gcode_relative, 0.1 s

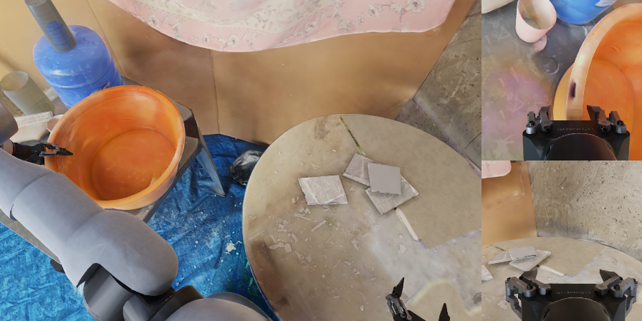R 427 -221 138, 96 14 -24, 14 -99 -2, 102. L 29 814 82, 51 -2 -86, 76 -47 46, 60. Camera 59 57 960, 35 32 -88, 68 -74 0

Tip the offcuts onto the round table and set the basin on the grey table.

T2 G91 G1 X0.0 Y0.0 Z0.0 A0.0 B0.0 C0.0 S61.5
